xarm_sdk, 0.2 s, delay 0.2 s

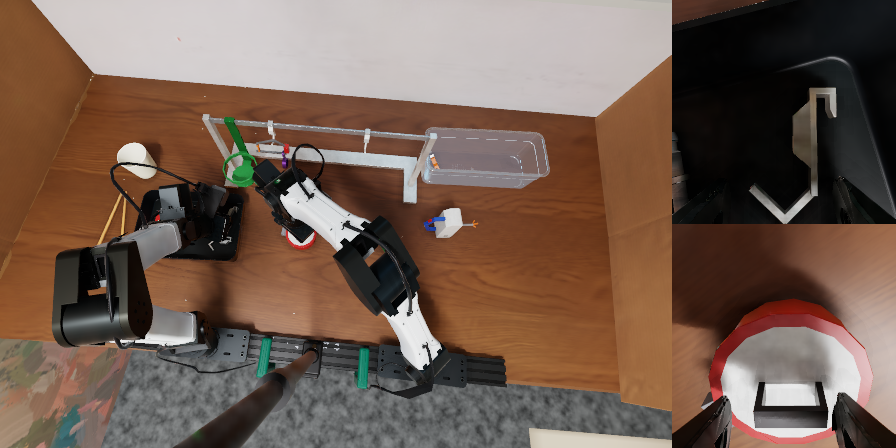R 291 70 55, 1 1 -100, -57 -82 -2, 46. L 307 283 18, 48 -13 -87, -22 -98 3, 46. Camera 17 -44 871, 34 2 -94, 10 -100 1
right.set_servo_cartesian([291.0, 69.5, 54.6, -179.1, 0.0, -34.6])
right.set_gripper_position(415)
left.set_servo_cartesian([307.1, 283.1, 18.2, 178.2, -30.0, -11.5])
left.set_gripper_position(419)

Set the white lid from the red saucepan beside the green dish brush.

right.set_servo_cartesian([290.2, 67.2, 50.3, -180.0, 0.2, -33.6])
right.set_gripper_position(412)
left.set_servo_cartesian([308.4, 283.2, 16.3, 178.4, -29.6, -10.8])
left.set_gripper_position(420)
